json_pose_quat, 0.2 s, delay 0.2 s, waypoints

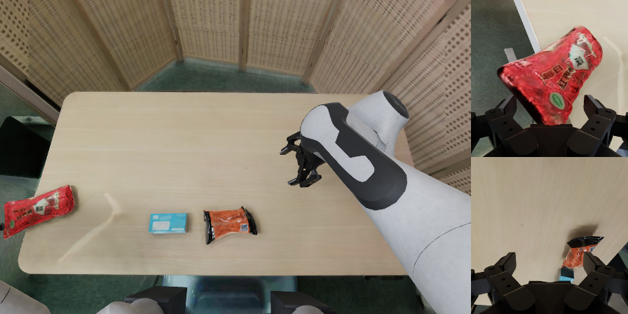R 449 -162 203, -10 46 -88, -97 -22 0, 85. L 275 751 51, 35 -60 -72, -35 -80 49, 85. Camera 206 -20 903, 36 1 -93, 4 -100 0
{"right": {"position": [0.449, -0.162, 0.203], "rotation": [0.151, -0.759, 0.604, 0.189], "gripper": 0.085}, "left": {"position": [0.275, 0.751, 0.051], "rotation": [0.297, 0.921, -0.115, 0.225], "gripper": 0.085}}

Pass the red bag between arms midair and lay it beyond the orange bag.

{"right": {"rotation": [0.149, -0.761, 0.602, 0.192]}, "left": {"position": [0.286, 0.764, 0.026], "rotation": [0.416, 0.879, 0.041, 0.230]}}
